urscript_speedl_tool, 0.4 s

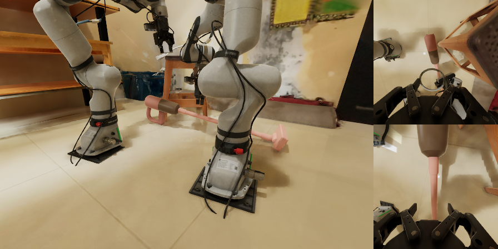R 82 247 1048, -3 97 -26, 36 25 90, 89. L -118 -60 1103, 16 99 -3, 60 -7 80, 76. Camera 415, 0 34 94, 100 0 0

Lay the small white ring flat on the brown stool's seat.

speedl(in_tool([0.000, 0.000, 0.000, 0.00, 0.00, 0.00]), a=5) # right
rq_move(0) # right
speedl(in_tool([0.052, 0.085, -0.056, 0.01, -0.03, -0.06]), a=5) # left
rq_move(66) # left
